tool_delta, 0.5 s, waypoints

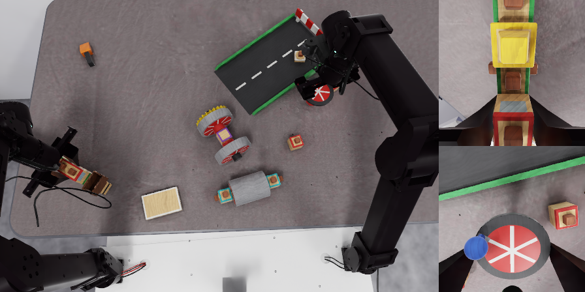R 271 685 369, -1 100 3, 92 -1 38, 84. L -365 682 149, 11 99 -5, 47 0 88, 31. Camera 765, 0 95 30, 100 0 0

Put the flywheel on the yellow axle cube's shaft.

R524402422527529516459 L425533453520549532469
